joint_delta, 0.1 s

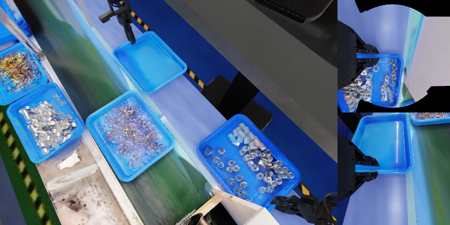R joints -4 -90 64 -59 -84 24 52, 131 -666 13, 6 33 -94, -9 -94 -33, 21. L joints -28 100 -77 -109 93 20 -12, 240 432 31, 27 -36 -89, -11 -93 34, 16. Camera 529 103 866, -27 -29 -92, -74 68 0

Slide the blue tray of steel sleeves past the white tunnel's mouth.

R500500500500500500500501 L499497505520495507492503
